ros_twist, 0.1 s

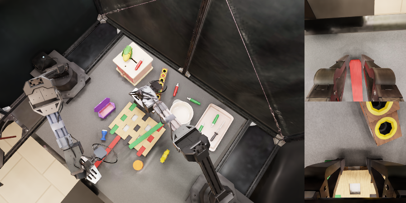R 137 51 15, -9 1 -100, -4 -100 0, 37. L -259 54 16, -2 -2 -100, 6 100 -2, 21. Camera -63 -174 1107, 22 18 -96, 61 -79 -1

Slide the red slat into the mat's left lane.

right_twist: {linear: {x: 0.000, y: 0.000, z: 0.000}, angular: {x: 0.00, y: 0.00, z: 0.00}}
right_gripper: {position: 0.037}
left_twist: {linear: {x: 0.023, y: 0.003, z: -0.001}, angular: {x: 0.00, y: 0.00, z: 0.00}}
left_gripper: {position: 0.000}
